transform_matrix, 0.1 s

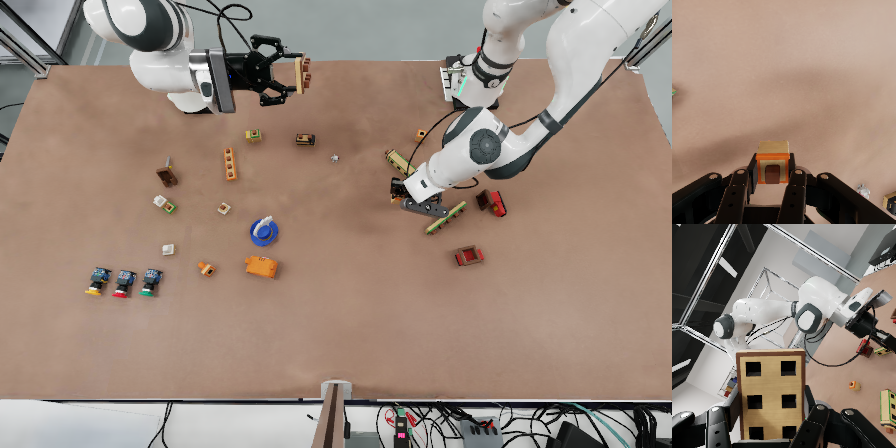R 288 -64 412, 1 100 -2, 52 -2 -85, 63. L 442 199 93, -14 -30 -94, -11 -94 32, 32. Camera 826 28 928, -33 -2 -94, 0 100 -2
right matrix: 0.853 0.522 0.006 0.288 0.006 -0.021 1.000 -0.064 0.522 -0.853 -0.022 0.412; gripper: 0.063
left matrix: 0.984 -0.114 -0.136 0.442 -0.151 -0.941 -0.304 0.199 -0.094 0.320 -0.943 0.093; gripper: 0.032

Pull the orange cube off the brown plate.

right matrix: 0.853 0.522 0.006 0.289 0.005 -0.020 1.000 -0.063 0.522 -0.853 -0.019 0.412; gripper: 0.023
left matrix: 0.990 -0.038 -0.138 0.460 -0.059 -0.988 -0.145 0.216 -0.131 0.152 -0.980 0.068; gripper: 0.000
